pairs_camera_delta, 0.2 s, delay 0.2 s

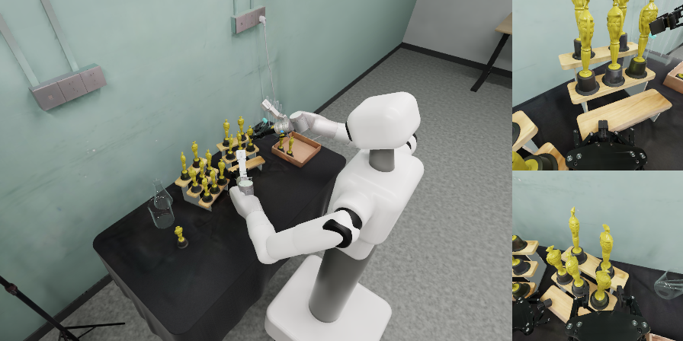R -6 -184 1511, -79 12 60, 41 -62 66, 48. L -89 -2 1510, -19 -37 91, 98 -13 15, 0. Camera 1115, 0 -72 -69

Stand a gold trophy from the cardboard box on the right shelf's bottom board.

R: position x=+106 y=+0 z=+7 rotation rx=+0.1 ry=+0.2 rz=-0.1 grip=-1 | L: position x=+1 y=+3 z=+1 rotation rx=-0.6 ry=+0.2 rz=-0.1
